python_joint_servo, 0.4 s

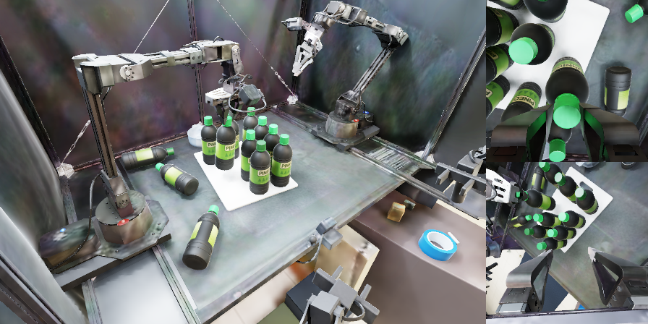R joints -10 -35 18 0 71 51, 46 -182 346, 9 57 -82, 52 -73 -44, 56. L joints 7 5 -4 1 91 87, 54 96 239, 3 6 -100, -16 98 6, 28. Camera -570 479 604, 66 -47 -59, -58 -82 0
right.servo_j([-0.168, -0.619, 0.323, 0.007, 1.242, 0.882])
right.gripper.move(0.056)
left.servo_j([0.127, 0.087, -0.071, 0.024, 1.596, 1.526])
left.gripper.move(0.028)

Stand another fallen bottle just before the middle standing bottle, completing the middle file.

left.servo_j([0.180, 0.167, -0.141, 0.004, 1.545, 1.748])
left.gripper.move(0.000)
